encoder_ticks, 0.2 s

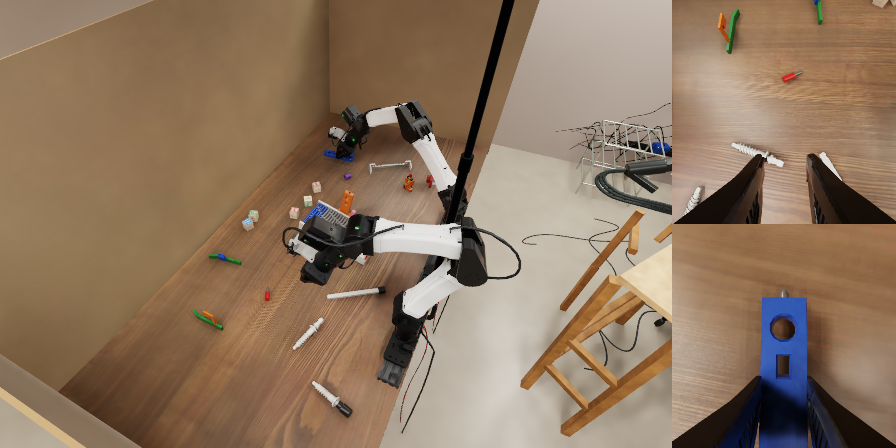R joints -23 140 109 -31 -14 -28, 550 -440 32, 53 4 -85, 13 -99 3, 32. L joints 15 64 59 -52 6 10, 281 308 215, 55 4 -83, 7 -100 0, 29. Camera -65 832 1046, 31 -62 -72, -90 -44 0
1786,3638,3293,1699,1888,1730,32,2222,2779,2719,1457,2116,2160,29

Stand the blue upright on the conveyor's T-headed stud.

1794,3525,3138,1801,1840,1668,0,2163,2812,2739,1487,2158,2168,29
